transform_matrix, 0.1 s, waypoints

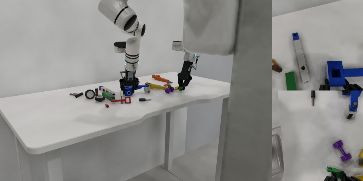R 278 -184 23, 7 24 -97, 96 -27 0, 14. L 393 66 26, 40 -24 -88, -45 -89 4, 36. Camera -465 763 318, 73 -63 -26, -65 -76 0
right matrix: 0.262 0.963 0.067 0.278 0.933 -0.271 0.239 -0.184 0.248 0.000 -0.969 0.023; gripper: 0.014
left matrix: 0.798 -0.447 0.405 0.393 -0.378 -0.894 -0.240 0.066 0.469 0.039 -0.882 0.026; gripper: 0.036

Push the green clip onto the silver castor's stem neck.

right matrix: 0.199 0.973 0.114 0.280 0.946 -0.222 0.238 -0.188 0.257 0.061 -0.964 0.043; gripper: 0.000
left matrix: 0.798 -0.446 0.404 0.393 -0.379 -0.894 -0.239 0.066 0.468 0.038 -0.883 0.026; gripper: 0.000
